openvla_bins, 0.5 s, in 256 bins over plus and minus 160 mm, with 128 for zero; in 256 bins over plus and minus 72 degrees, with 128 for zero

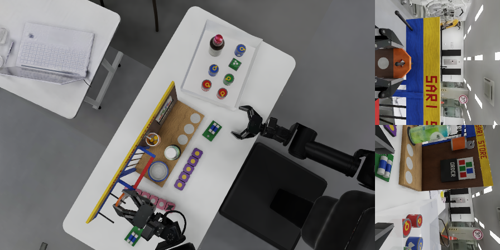R 192 -27 1084, -94 -31 15, 34 -93 17, 107. L -231 257 874, -85 -51 12, 52 -85 8, 50. Camera 1151, 0 -9 -100

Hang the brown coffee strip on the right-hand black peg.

128 128 128 128 128 128 255 122 124 130 128 128 128 69
